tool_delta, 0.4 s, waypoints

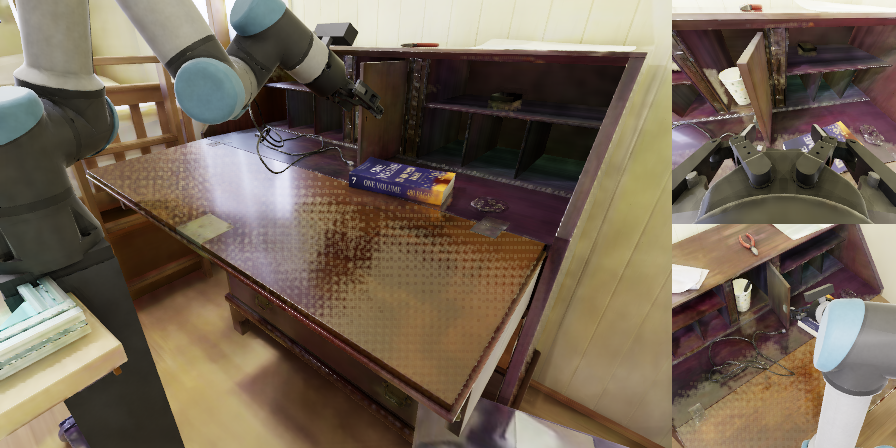R 58 127 741, 63 58 52, 63 0 -77, 85. Camera 271, 0 47 88, 100 0 0

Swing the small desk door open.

R518503433499500500501
